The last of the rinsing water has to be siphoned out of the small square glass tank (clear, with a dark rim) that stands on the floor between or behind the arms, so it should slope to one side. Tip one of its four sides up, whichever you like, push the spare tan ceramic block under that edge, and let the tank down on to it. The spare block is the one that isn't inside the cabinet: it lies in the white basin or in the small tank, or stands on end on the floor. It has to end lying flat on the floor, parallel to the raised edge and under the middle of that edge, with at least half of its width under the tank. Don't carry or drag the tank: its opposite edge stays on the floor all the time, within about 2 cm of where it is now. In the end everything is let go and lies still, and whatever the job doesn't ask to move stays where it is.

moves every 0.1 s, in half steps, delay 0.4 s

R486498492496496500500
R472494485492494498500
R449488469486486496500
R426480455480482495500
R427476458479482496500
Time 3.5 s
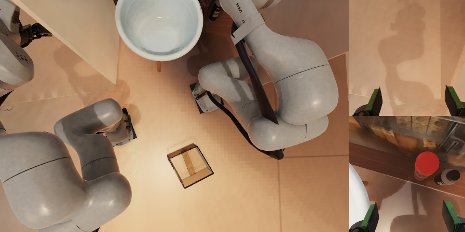C585 R552644389483587546594502533088e589604243 L382647325482587545593500536087e452604192

R422472455477482495500
R421472452475482494500
R418472446474480493500
R434476458478486494500
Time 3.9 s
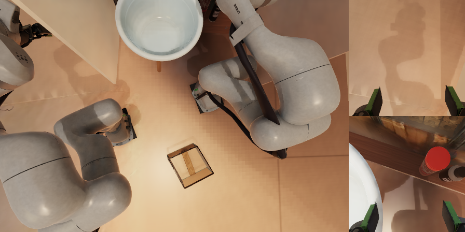C585 R545643383482590539592501540088e591603245 L382647325482587545593500536087e452604192

R435476453478486494500
R434478446478484494500
R427476435477480491500
R439478447483484494500
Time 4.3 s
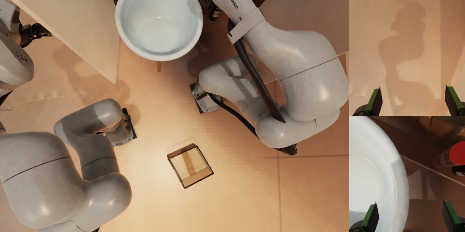C585 R535641376483594528587501549088e593600249 L382647325482587545593500536087e452604192

R441478443484484492500
R442480434484484492500
R436478424482480491500
R447480437485484493500
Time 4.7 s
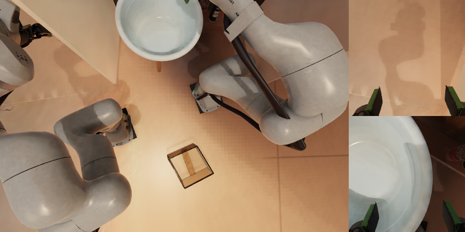C585 R528639369485597520583501556088e594597252 L382647325482587545593500536087e452604192

R449482434488484493500
R450484428488482493500
R448484417486478492500
R457484432489482495500
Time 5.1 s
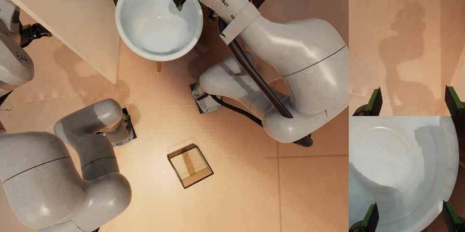C585 R520637360488598513577501564088e595595255 L382647325482587545593500536087e452604192

R459484428491482495500
R461486422491480495500
R457488409490476494500
R466488425491480495500
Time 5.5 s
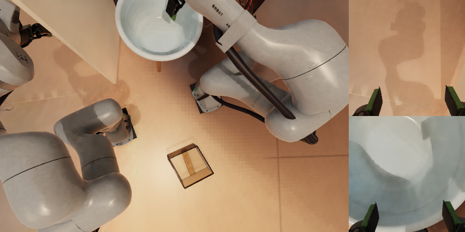C585 R514636350492599508570500572088e596595257 L382647325482587545593500536087e452604192

R468488422493478496500
R471488417492476498500
R469490404492472498500
R477490423494476499500
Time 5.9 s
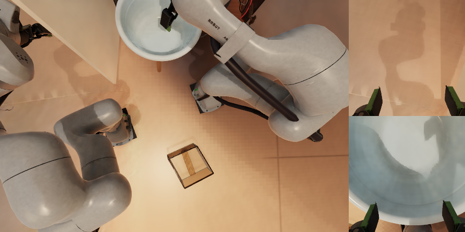C585 R508636338495600505561499579088e599595258 L382647325482587545593500536087e452604192

R480490420496474500500
R485490413496472500500
R485490402496468500500
R490488419498474499500
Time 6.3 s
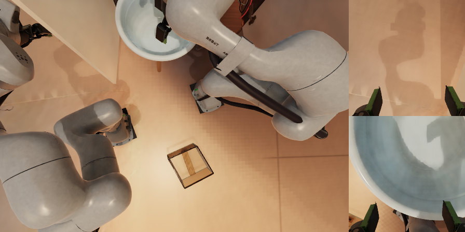C585 R504636328496600503553500585088e601595259 L382647325482587545593500536087e452604192

R494488417500472500500
R496488411497470501500
R496490399497466501500
R500490418499472502500
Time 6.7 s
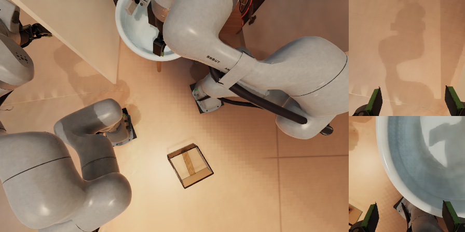C585 R500636317498600501541500591088e603595261 L382647325482587545593500536087e452604192

R503490418499472502500
R503490413498468503500
R504490404496464502500
R507490396498462503500
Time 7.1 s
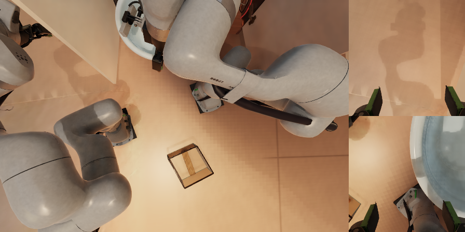C585 R498636305499600501528500596088e606596262 L382647325482587545593500536087e452604192

R509490393498460503500
R510490399498462503500
R515490399498462503500
R516490400496460502500
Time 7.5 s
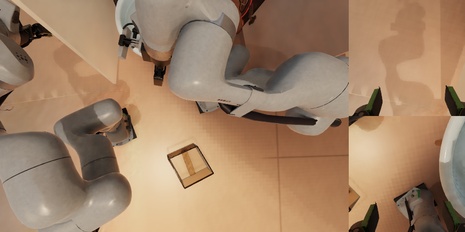C585 R497636293499600500512500599088e609597264 L382647325482587545593500536087e452604192

R518490405496462502500
R519496406497462501495
R520500405497460501495
R520502409497462501495
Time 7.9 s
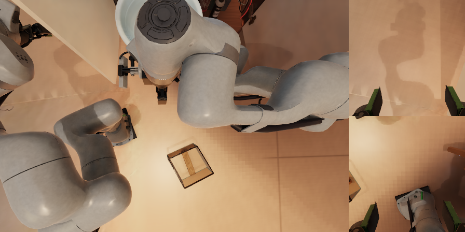C585 R497636278498600500493500600088e612597267 L382647325482587545593500536087e452604192

R521506407497462501500
R519510406496460502500
R516512412496462502500
R516518412496462502500
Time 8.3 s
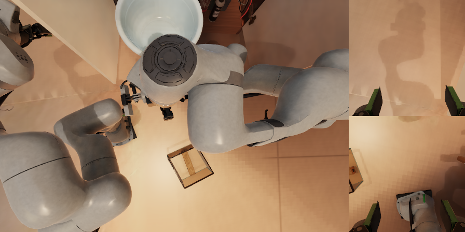C585 R499637264498600499474500597083e615598269 L382647325482587545593500536087e452604192

R517522410496460502500
R518524413495462501500
R521530412496462500494
R522536413496460500494
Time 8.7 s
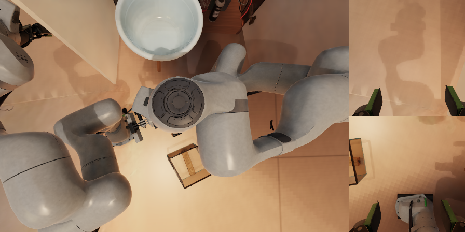C585 R503640250498600500455499589082e617598272 L382647325482587545593500536087e452604192

R524538414497460498494
R526544415495460497500
R527546416495462497500
R529548417495462497500
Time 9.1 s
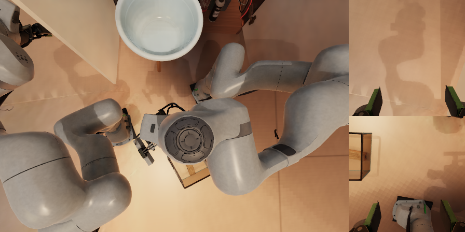C585 R506644237497600500439498579077e619599273 L382647325482587545593500536087e452604192

R532552421495462497495
R535554423495462497495
R537556424495462497495
R527540444495472497500
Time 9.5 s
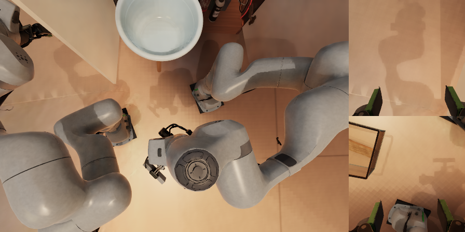C585 R510650226497600500426498567076e619598275 L382647325482587545593500536087e452604192

R528542447495472497500
R530544443496470495500
R535554435496466495500
R530544446496474495500
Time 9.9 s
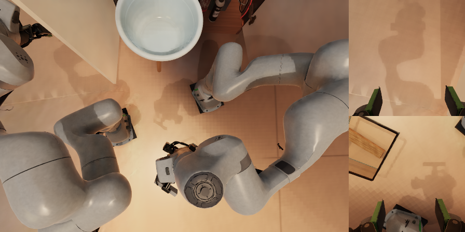C585 R515658215497600500415497553071e619598277 L382647325482587545593500536087e452604192

R533546445496472495500
R535546442494470494500
R542552434494466494500
R534542448494474494500
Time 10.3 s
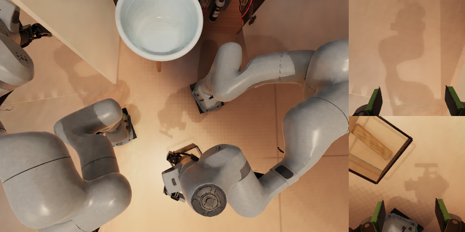C585 R520666207497600501408497538071e618597277 L382647325482587545593500536087e452604192

R538542446496472495494
R540542442496470495494
R546544436496466495494
R538534446496474495500
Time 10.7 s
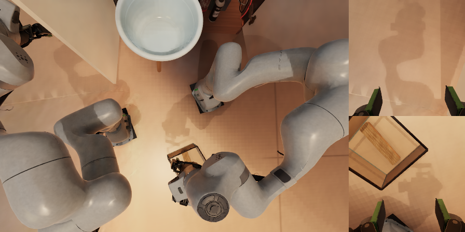C585 R526674199498600501403497525071e617596277 L382647325482587545593500536087e452604192

R536528449494476494500
R530522455494478494500
R526520457494478494500
R524518461495482492500
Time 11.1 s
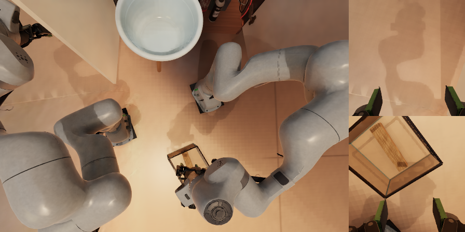C585 R530680193497600502401497512065e615595276 L382647325482587545593500536087e452604192

R520514463495484492500
R511508470494488494500
R508504472496490495500
R507504474496492495500
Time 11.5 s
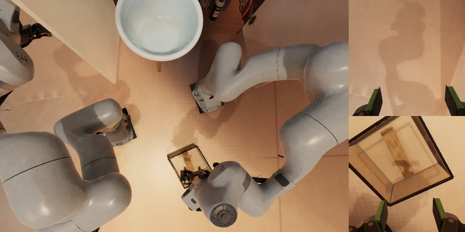C585 R536685188497600502400497501065e614594276 L382647325482587545593500536087e452604192

R508504475496492495500
R508506475496492495500
R508506475496490495500
R506502478496492495500
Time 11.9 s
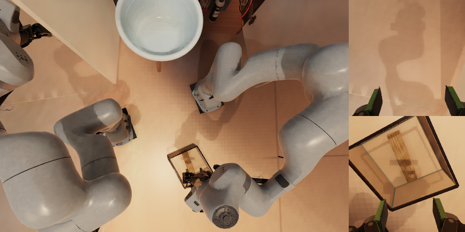C585 R538687186498600502400498496065e613593275 L382647325482587545593500536087e452604192

R502498480496496495500
R500496484496498495500
R498496485496498495500
R498496487496498495500
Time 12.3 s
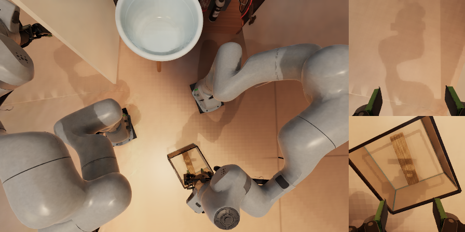C585 R539689184498600502400498493065e612593275 L382647325482587545593500536087e452604192

R498496487496498495500
R500496488496498495500
R501498491
R500498496
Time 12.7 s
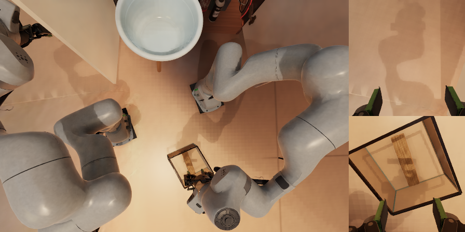C585 R540689183498600502400498492065e612593274 L382647325482587545593500536087e452604192

hold
hold
hold
hold
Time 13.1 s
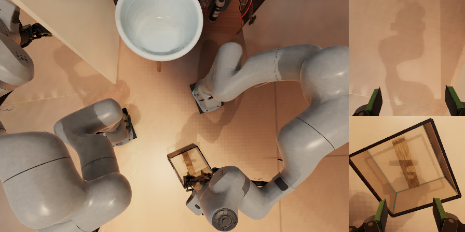C585 R539688182500600500400500491065e611593274 L382647325482587545593500536087e452604192

R501516503499492502500 L479504485496496502500
R501530503499486502500 L456506469493492503500
R501544503500480500500 L435510449490488505500
R500552507502478501500 L418514434485486505500
R499554509500478500500 L413514428482486506500
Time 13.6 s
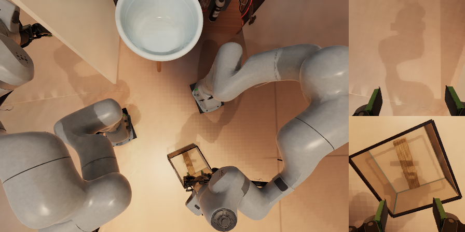C585 R540688182500600500401500490065e610592273 L382647325482587545593500536087e452604192

R499538509501484498500 L435510444485490505500
R499536509501484498500 L435508444485492505500
R499538509501482498500 L433506441484490504500
R499544509500480500500 L425506431484490504500
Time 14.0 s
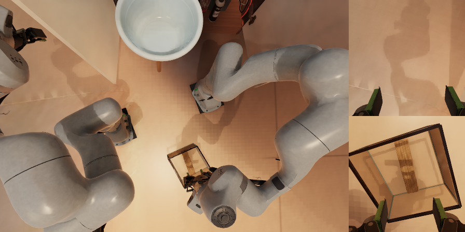C585 R540693181499600500402499480065e610592273 L375649320479589541591503542087e454603193

R501538510500484500500 L436502443486492503500
R501540510500490500500 L434502439486492501500
R499540509501494498500 L432504435484490500500
R499546509 L425504427481488500500
